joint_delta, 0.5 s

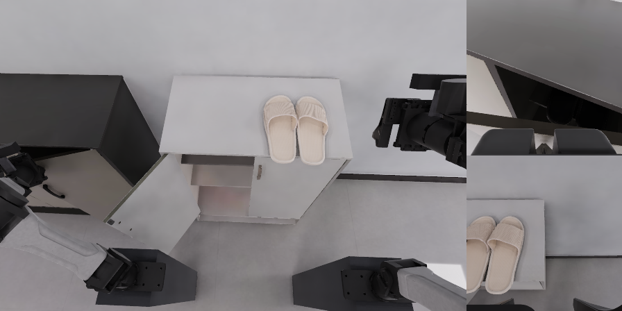R joints 8 66 73 -49 6 5, 298 -305 211, 74 0 -68, 0 -100 0, 73. L joints 59 116 55 22 31 20, 300 683 -54, 78 30 -54, 38 -92 5, 0. Camera -33 37 736, 46 3 -89, 4 -100 -1

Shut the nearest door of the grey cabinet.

R500500500500500500501 L470576585556550500500
